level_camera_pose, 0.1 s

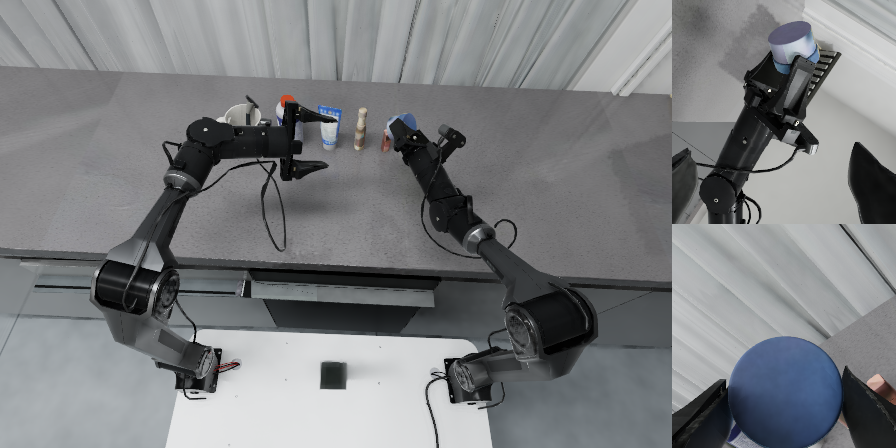R 165 590 557, -28 5 96, 70 70 17, 58. L -11 534 471, 93 28 25, 12 -85 51, 81. Camera 795, 2 88 48, 100 -2 0
R541648389472505596570570517058 L497633368593528525512415551081

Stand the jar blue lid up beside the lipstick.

R542648393475510596582555516017 L487644373583542537516419556082
